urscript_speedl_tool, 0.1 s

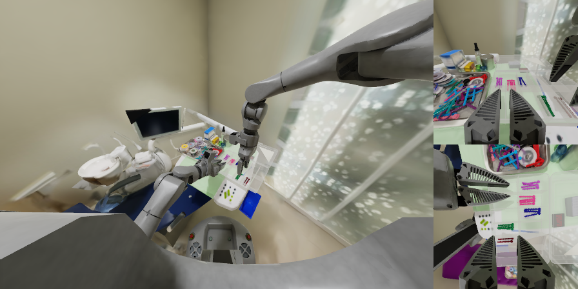R 143 506 459, 0 100 0, 64 0 77, 61. L 34 536 542, 52 47 72, 81 0 -59, 25. Base. Camera 586, 0 59 81, 100 0 0

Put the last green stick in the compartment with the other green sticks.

speedl(in_tool([-0.107, 0.005, -0.023, 0.05, -0.11, -0.05]), a=5) # right
rq_move(126) # right
speedl(in_tool([0.039, 0.000, -0.102, 0.00, 0.00, 0.00]), a=5) # left
rq_move(199) # left
set_base([0.000, 0.000, 0.00])
